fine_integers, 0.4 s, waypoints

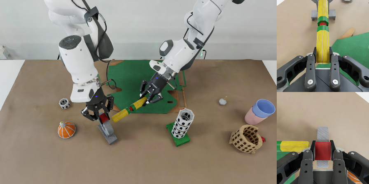R 690 -152 189, 28 20 -94, 59 -81 0, 31. L 557 15 110, 42 -57 -71, -81 -58 -1, 31. Camera 1045 -31 878, -58 3 -81, 2 100 2
69015,-15155,18867,-28428,-9349,-5041,3082,55734,1452,10970,23331,-11989,9674,3102

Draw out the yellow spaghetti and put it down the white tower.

68111,-15669,17365,-28359,-9241,-5039,15,55931,1256,10833,23321,-11871,9661,0
